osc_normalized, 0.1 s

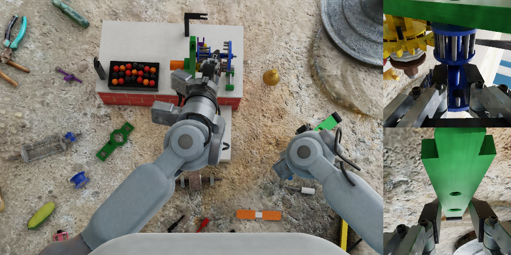R 376 -314 87, 36 -30 -88, 81 57 13, 30. L 524 -50 282, 84 -23 -50, 51 -2 86, 13. Camera 104 12 1201, 26 0 -97, -1 -100 0

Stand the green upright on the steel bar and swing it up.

[0.027, 0.035, 0.041, 0.113, 0.037, -0.033, 1.00, 0.000, 0.000, 0.000, 0.000, 0.000, 0.000, 1.00]
